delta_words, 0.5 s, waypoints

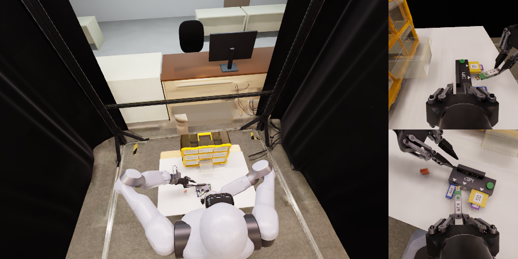R 39 1331 372, -14 95 26, 90 2 43, 17. L -30 1315 490, 76 64 6, 8 0 -100, 26. Camera 1383, -2 78 63, 100 3 0

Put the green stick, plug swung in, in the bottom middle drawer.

R right 12 up 5 away 6 tipaway 1 ccw 14 tipleft 1 close 15 L right 26 up 23 near 62 tipaway 3 cw 8 tipleft 7 close 19
